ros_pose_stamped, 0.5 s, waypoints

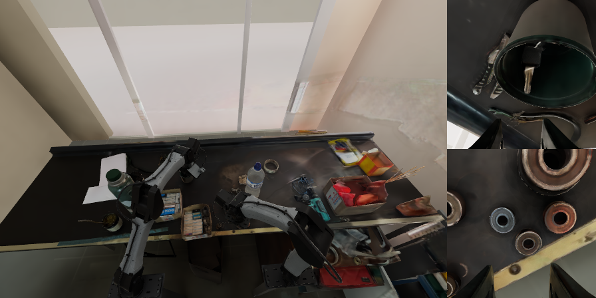R 215 -125 72, 16 -8 -98, -49 -87 0, 39. L 521 145 112, 43 25 -87, -78 59 -22, 29. Camera -91 -37 907, 67 -4 -74, -7 -100 0
right_pose: {position: {x: 0.2149, y: -0.1246, z: 0.0723}, orientation: {x: 0.963, y: -0.253, z: 0.087, w: 0.021}}
right_gripper: {position: 0.0392}
left_pose: {position: {x: 0.5213, y: 0.1449, z: 0.1118}, orientation: {x: -0.455, y: 0.853, z: 0.009, w: 0.255}}
left_gripper: {position: 0.0288}

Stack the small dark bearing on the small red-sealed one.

right_pose: {position: {x: 0.2056, y: -0.1297, z: 0.0610}, orientation: {x: 0.960, y: -0.260, z: 0.101, w: 0.025}}
left_pose: {position: {x: 0.5213, y: 0.1449, z: 0.1119}, orientation: {x: -0.455, y: 0.853, z: 0.009, w: 0.255}}
left_gripper: {position: 0.0298}
